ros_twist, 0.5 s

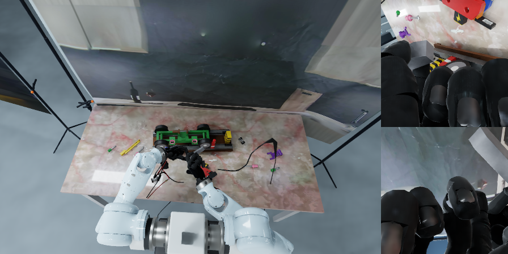R 375 -25 273, 86 -9 -49, -43 -63 -64, 30, tips -32 -122 202, -8 -161 190, -6 -127 125, 12 -123 117, 18 -112 91. L 391 15 213, -23 -94 -25, 87 -8 -48, 12, tips -1 134 207, 11 145 192, 4 121 123, 13 120 110, 29 119 94. Camera -91 -23 1274, 54 3 -84, 5 -100 0

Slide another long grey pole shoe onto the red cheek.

right_twist: {linear: {x: -0.022, y: 0.003, z: 0.013}, angular: {x: 0.00, y: 0.00, z: 0.00}}
right_gripper: {position: 0.033}
right_thumb: {thumb_x: 0.000, thumb_y: 0.000, thumb_z: 0.000}
right_index: {index_x: 0.000, index_y: 0.000, index_z: 0.000}
right_middle: {middle_x: 0.000, middle_y: 0.000, middle_z: 0.000}
right_ring: {ring_x: 0.000, ring_y: 0.000, ring_z: 0.000}
right_little: {little_x: 0.000, little_y: 0.000, little_z: 0.000}
left_twist: {linear: {x: 0.000, y: 0.000, z: 0.000}, angular: {x: 0.00, y: 0.00, z: 0.00}}
left_gripper: {position: 0.000}
left_thumb: {thumb_x: 0.000, thumb_y: 0.000, thumb_z: 0.000}
left_index: {index_x: 0.000, index_y: 0.000, index_z: 0.000}
left_middle: {middle_x: 0.000, middle_y: 0.000, middle_z: 0.000}
left_ring: {ring_x: 0.000, ring_y: 0.000, ring_z: 0.000}
left_little: {little_x: 0.000, little_y: 0.000, little_z: 0.000}
